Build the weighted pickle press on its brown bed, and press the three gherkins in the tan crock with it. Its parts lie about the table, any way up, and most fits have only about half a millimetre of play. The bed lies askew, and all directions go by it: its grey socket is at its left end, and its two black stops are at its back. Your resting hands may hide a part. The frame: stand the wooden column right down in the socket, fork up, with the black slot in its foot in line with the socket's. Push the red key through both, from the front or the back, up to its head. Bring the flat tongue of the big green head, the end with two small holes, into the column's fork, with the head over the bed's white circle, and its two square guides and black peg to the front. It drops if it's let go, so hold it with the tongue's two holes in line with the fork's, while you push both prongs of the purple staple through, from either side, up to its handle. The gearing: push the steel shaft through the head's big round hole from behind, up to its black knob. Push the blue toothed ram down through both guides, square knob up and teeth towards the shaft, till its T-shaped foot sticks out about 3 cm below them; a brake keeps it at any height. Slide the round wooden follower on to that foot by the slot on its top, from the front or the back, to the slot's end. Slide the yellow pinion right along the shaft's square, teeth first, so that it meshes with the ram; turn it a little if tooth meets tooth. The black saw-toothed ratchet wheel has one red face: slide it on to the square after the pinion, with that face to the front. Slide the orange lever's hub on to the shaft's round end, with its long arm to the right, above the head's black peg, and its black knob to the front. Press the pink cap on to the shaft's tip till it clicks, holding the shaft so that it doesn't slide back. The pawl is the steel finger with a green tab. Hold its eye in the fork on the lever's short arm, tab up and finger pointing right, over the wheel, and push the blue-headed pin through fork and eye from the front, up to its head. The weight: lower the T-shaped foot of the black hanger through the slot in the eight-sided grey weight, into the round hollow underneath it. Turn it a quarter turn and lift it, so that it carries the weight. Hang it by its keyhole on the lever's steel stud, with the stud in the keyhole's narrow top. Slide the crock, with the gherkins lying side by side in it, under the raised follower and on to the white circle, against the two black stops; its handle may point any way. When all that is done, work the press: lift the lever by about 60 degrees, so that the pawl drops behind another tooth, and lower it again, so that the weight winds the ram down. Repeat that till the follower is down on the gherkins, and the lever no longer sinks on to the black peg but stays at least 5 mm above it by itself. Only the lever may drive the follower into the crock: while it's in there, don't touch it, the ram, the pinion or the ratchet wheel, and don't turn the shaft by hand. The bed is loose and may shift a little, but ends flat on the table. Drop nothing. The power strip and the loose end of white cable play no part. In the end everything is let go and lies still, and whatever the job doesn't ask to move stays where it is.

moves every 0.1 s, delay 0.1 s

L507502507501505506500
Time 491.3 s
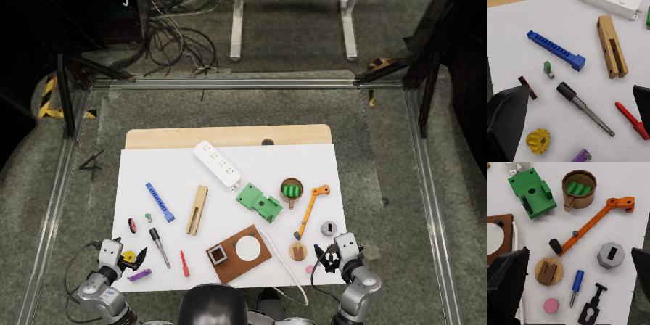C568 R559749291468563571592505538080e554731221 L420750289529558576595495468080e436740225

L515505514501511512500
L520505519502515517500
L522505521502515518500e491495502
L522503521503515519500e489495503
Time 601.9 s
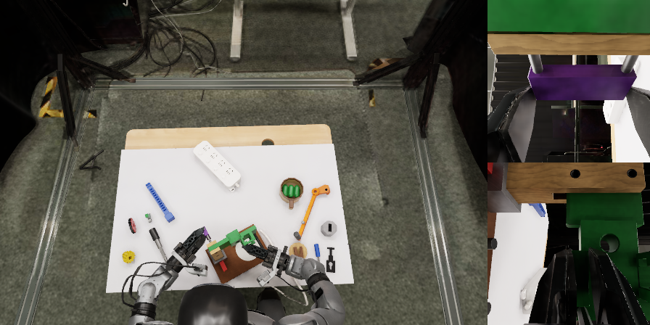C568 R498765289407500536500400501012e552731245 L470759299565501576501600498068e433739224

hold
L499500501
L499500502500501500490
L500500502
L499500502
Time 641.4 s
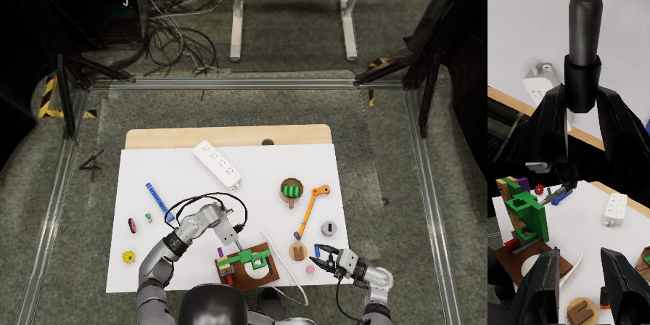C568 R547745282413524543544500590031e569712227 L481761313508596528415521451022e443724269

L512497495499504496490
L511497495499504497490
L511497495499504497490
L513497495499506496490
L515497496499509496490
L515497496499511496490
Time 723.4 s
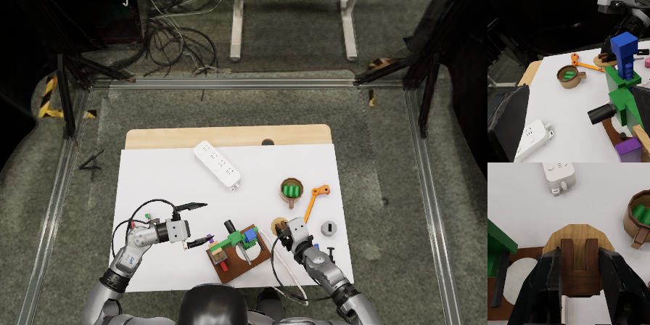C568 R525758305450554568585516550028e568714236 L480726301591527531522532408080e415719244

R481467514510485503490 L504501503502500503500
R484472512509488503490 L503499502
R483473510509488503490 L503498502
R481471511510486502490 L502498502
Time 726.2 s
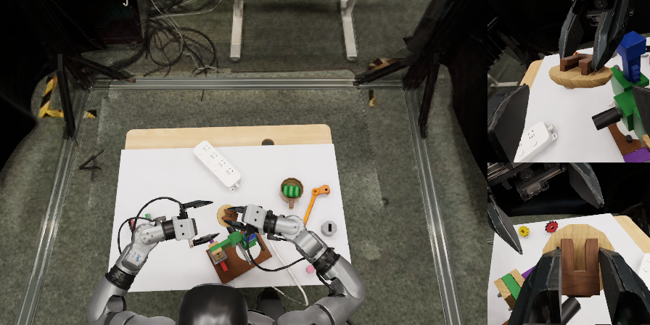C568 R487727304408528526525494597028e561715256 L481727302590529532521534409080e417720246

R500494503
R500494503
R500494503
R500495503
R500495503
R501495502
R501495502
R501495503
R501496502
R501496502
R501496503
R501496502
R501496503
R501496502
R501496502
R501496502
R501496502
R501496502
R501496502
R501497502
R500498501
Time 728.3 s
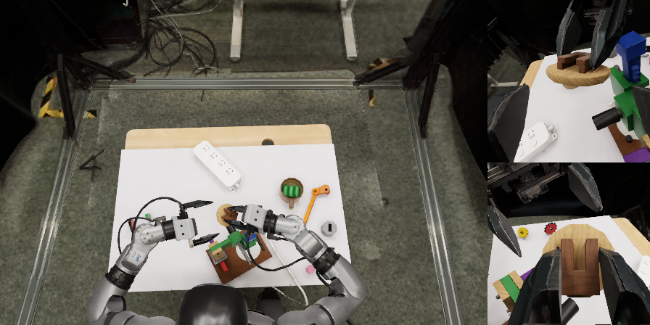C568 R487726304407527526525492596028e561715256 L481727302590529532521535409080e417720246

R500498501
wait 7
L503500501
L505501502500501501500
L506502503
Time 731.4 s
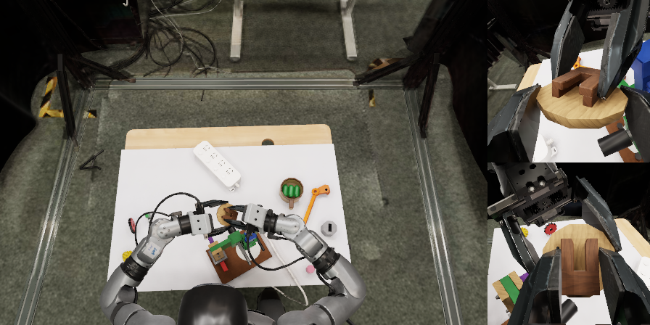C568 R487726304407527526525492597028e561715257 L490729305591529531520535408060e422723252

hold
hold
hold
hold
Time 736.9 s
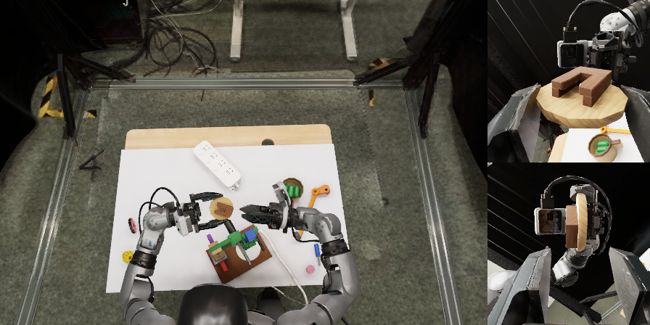C568 R497713302402483506489583554045e558716259 L488712304598484513520555419060e431730255

R492496501
R492495501e492507503
R492496501e491508504
R492497501
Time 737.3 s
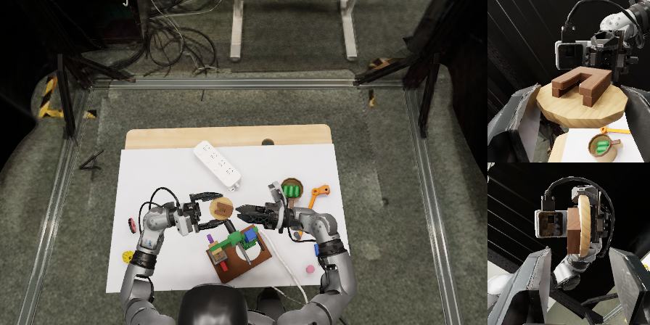C568 R494712302402480506486583554045e556718260 L488712304598484513520555419060e431730255

R493500501
R492500500
R492498500
R491496500
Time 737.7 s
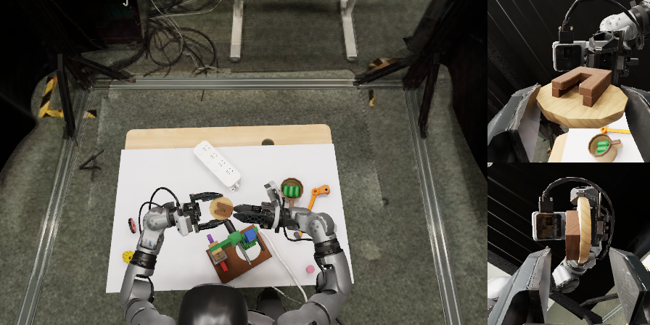C568 R492713302402483507489583554045e555719260 L488712304598484513520555419060e431730255

R490494500
R491495500
R494496500e492505503
R497497500e493504502
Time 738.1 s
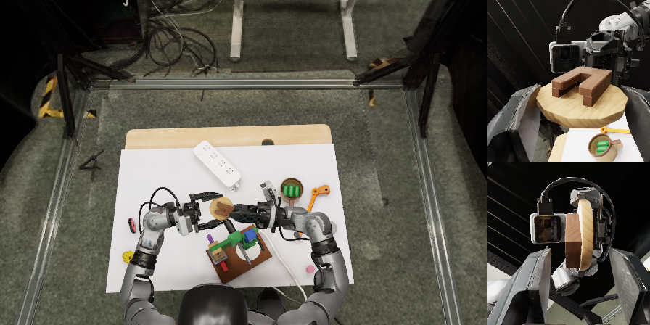C568 R489712302402482506488583554045e553720261 L488712304598484513520555419060e431730255

R499499500500499500460
R500501501500500499460
R500501500500500500468
R499499500500499501482
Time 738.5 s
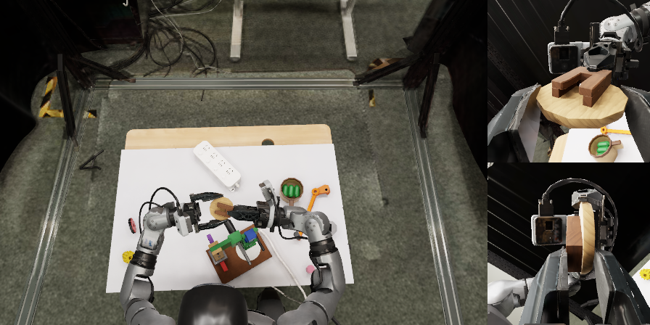C568 R489712302402482506488583554019e552721261 L488712304598483513520555419060e431730255

R499499500500499501482
R499499500500499501482
hold
hold
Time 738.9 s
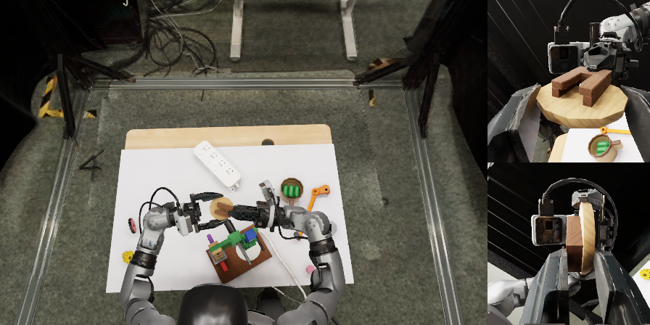C568 R489712302402482506488583554019e552721261 L488712304598484513520555419060e431730255

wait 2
L499501500500500500520
L500501500500500500520
L489503499500500500517
L479505498
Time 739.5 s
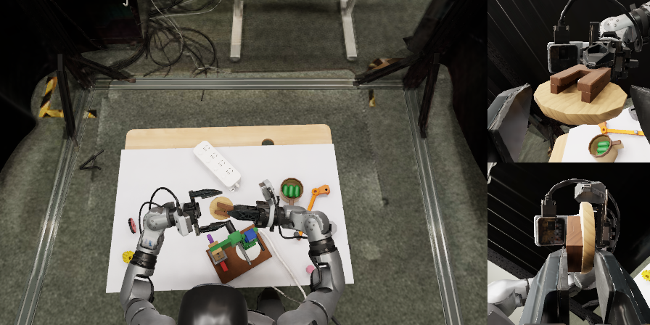C568 R489711302402481505486583554019e552721261 L488712304598484513520555419078e430730254

L467508496498498500500
L462511493496497501500
L470509494496497501500
L474512490493495502500
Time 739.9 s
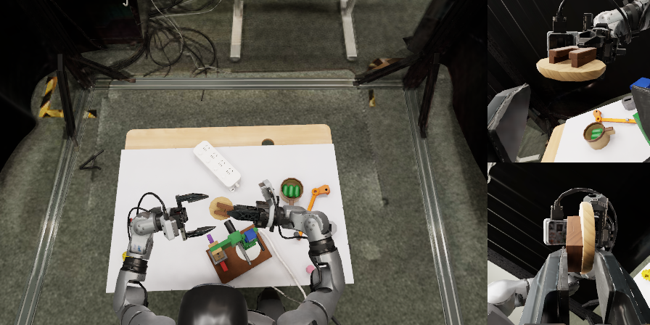C568 R489711302402481505487583554019e552721261 L477716302598486516521552417078e426729249

L476518486488493503500
L481515487490494503500
L483513487490494502500
L479517486488492503500
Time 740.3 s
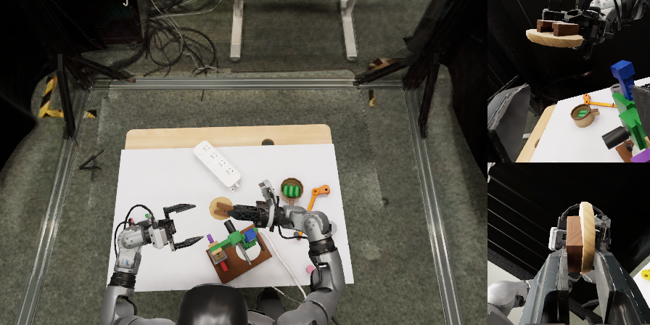C568 R489711302402481505487583554019e552721261 L470722297597491524526542413078e421728239

L482515488489493503500
L482514488490493503500
L479518486488492503500e494494473
L481516488489494503500e495495477
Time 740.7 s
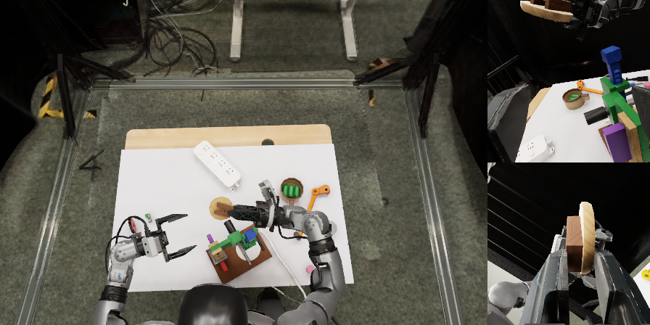C568 R489711302402481505487583554019e552721261 L463730291594500534532528410078e418726231

L480514489489493503500
L477519486487493504500
L481517488489494504500
L480516488490493504500
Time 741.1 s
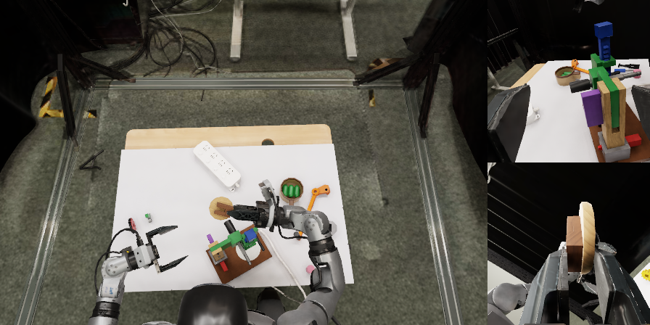C568 R489711302402481505487583554019e552721261 L457736287591509540538517409078e416722222

L477520486487492505500
L480517487488493504500
L480516488489493504500
L477521486487492504500
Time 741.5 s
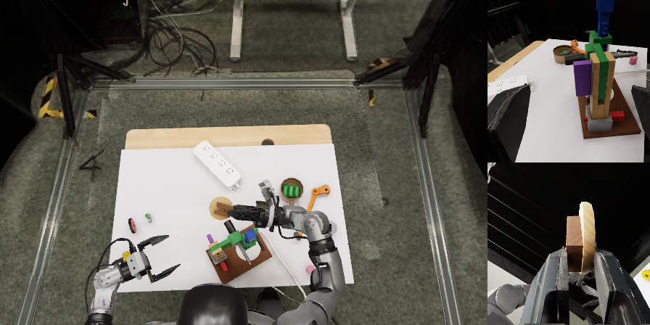C568 R489711302402481505487583554019e552721261 L451741282587517545545507411078e415719217

L480518487489493504500
L498497501499501503500
L516477513508508501500
L527467518512512502500
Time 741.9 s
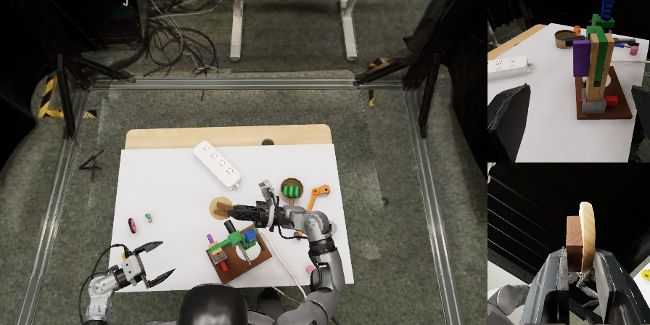C568 R489711302402481505487583554019e552721261 L449741282587521545545507411078e414717217

L530467517512512502500
L530468516513511503500e498503524
L530469517513510504500e500505526
L530470517514508506500
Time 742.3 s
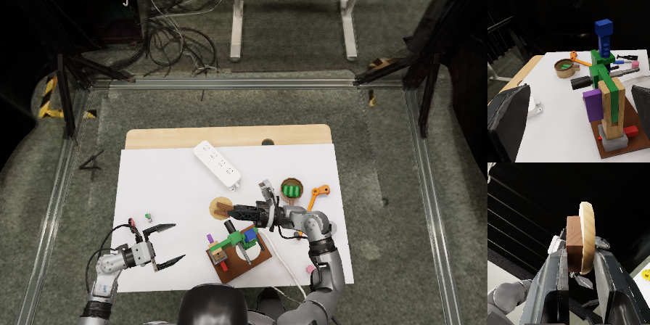C568 R489711302402481505487583554019e552721261 L460727290592514536532525409078e413717227

L530471518514507507500
L530471519516505507500
L530471520516503506500
L523484515510501505500
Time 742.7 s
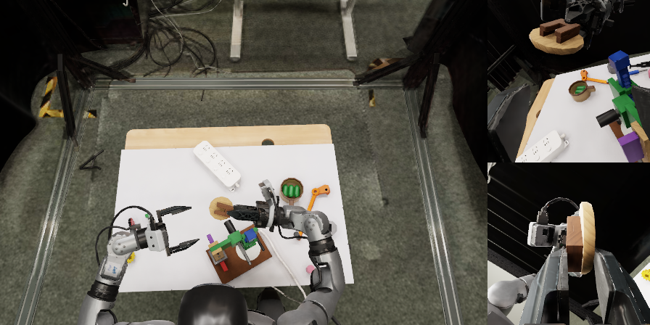C568 R489711302402481505487583554019e552721261 L471713297594513531522547414078e414718238

L516496510504499503500
L510504507
L508503506501499502500
L507502506
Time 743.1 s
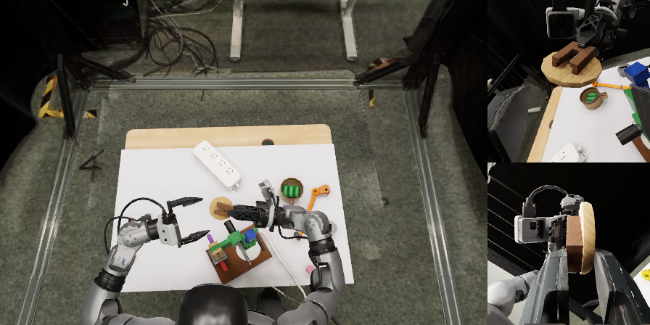C568 R489711302402481505487583554019e552721261 L477711300594513531520551416078e415718244

L506502505
L505502506500498501500
L505502505501498501500
L504502504
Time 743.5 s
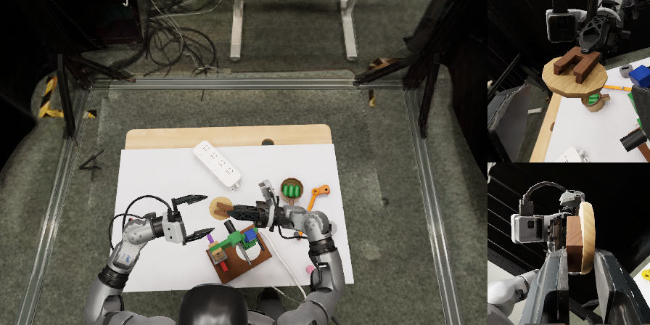C568 R489711302402481505487583554019e552721261 L480711301594513531520552417078e416718246

L501502503
L499502503
L498502503
L498502502
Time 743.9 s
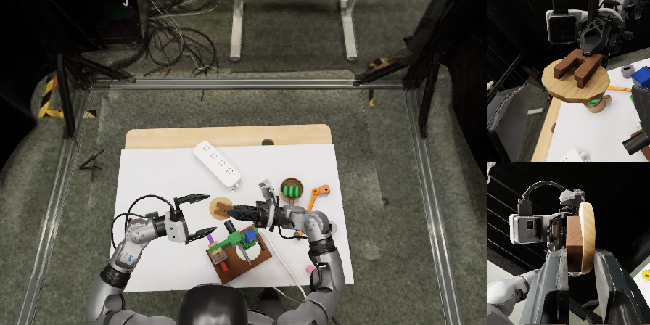C568 R489711302402481505487583554019e552721261 L480711302594513531520553417078e416718247

L498502502
L498502502
L498502502
L498502502
L498502503
L498501502
L498501502
L498501502
L498500501
L498500501
L498500501
L498500501
L499500501
hold
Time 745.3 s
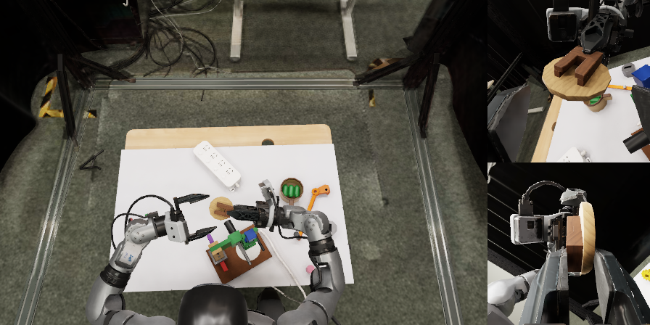C568 R489711302402481505487583554019e552721261 L480711302594514532520553417078e416718247

hold
L502500502501500501500
L504500503502499502500
L507500503
L508502502
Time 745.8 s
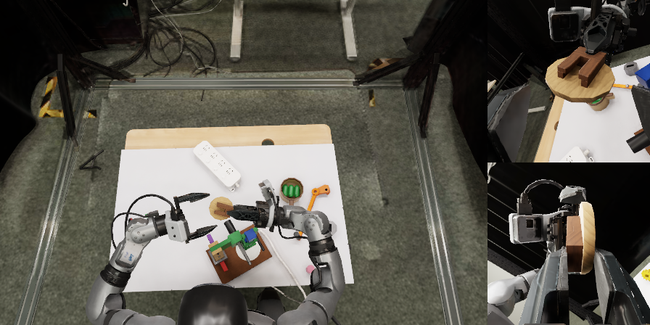C568 R489711302402481505487583554019e552721261 L481711303593515533520554419078e417718248

L509502502
L509502502
L508502502
L508502502
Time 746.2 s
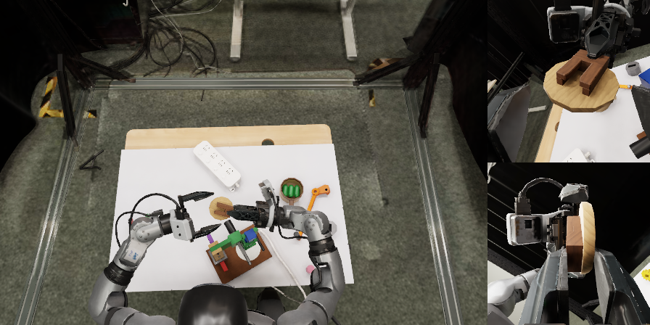C568 R489711302402481505487583554019e552721261 L483711304593515533520554419078e418719249

L508502502
L508502502
L507502502
L508502502
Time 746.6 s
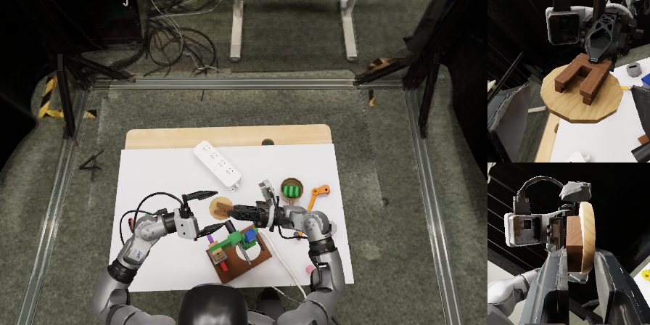C568 R489711302402481505487583554019e552721261 L486712304593515533520554419078e419719251

L508502502
L509502503
L507502502
L505501502
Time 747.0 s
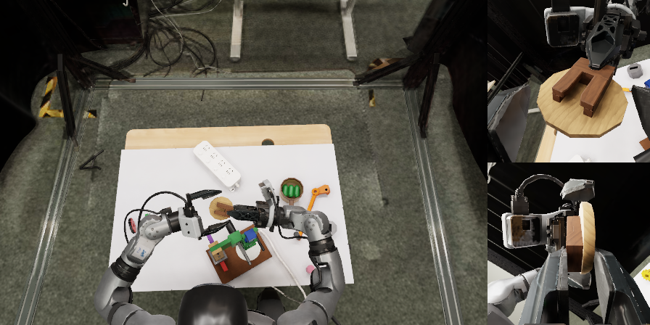C568 R489711302402481505487583554019e552721261 L488712305593515533520555419078e420720252

L502501501
L501500501500500500460
L501500501500500500460
L501501500500500500460
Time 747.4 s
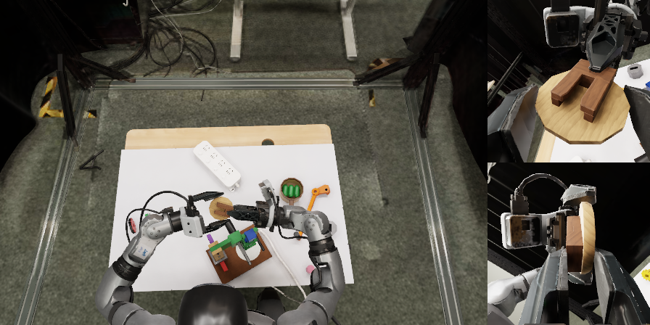C568 R489711302402481505487583554019e552721261 L489712305593515533520554419060e420720253

L501500501500500500460
L501500501500500500460
L501500500500500500460
hold
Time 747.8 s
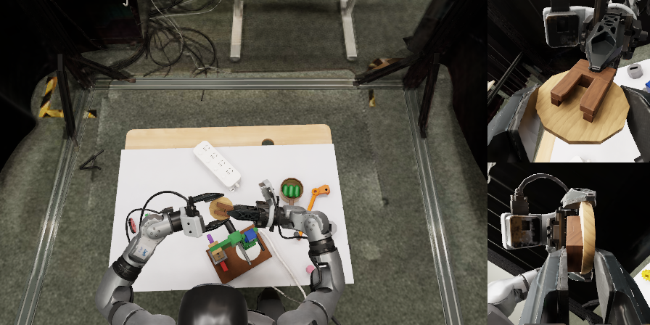C568 R489711302402481505487583554019e552721261 L489712305593515533520554419060e421720253

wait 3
R500500500500500499520 L500502503494503497490
R500500500500500499520 L499503505488505495490
R511502498500500500517 L499504504483508492490
R522504498 L499501500482509491490
R531506499503504496500 L500500497483510490490
